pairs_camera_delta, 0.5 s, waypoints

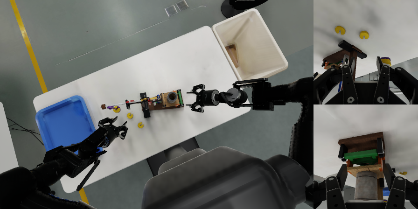R 170 -29 845, -60 2 80, -9 99 -9, 62. L -182 84 790, 27 -38 88, -88 -47 7, 51. Camera 926, 0 -12 -99

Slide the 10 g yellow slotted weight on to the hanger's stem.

R: position x=+0 y=+0 z=+0 rotation rx=-0.1 ry=-0.2 rz=+0.1 grip=+1 | L: position x=+54 y=+28 z=+49 rotation rx=+5.9 ry=+7.0 rz=+17.6 grip=-1
